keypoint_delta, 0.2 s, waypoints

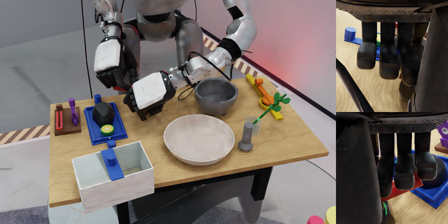R -103 630 917, 58 81 -12, -21 0 -98, 17, tips 5 96 210, -9 159 198, -14 78 131, -32 79 122, -51 87 115. L -69 673 873, -11 74 67, 99 1 16, 44, tips -54 -84 192, -71 -180 185, -50 -79 119, -66 -78 108, -83 -83 96. Camera 874, 0 62 79, 100 0 0

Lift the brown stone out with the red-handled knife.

R499499498498501486506500519i500500500 L493500496494498497531499509t500500500i500501500
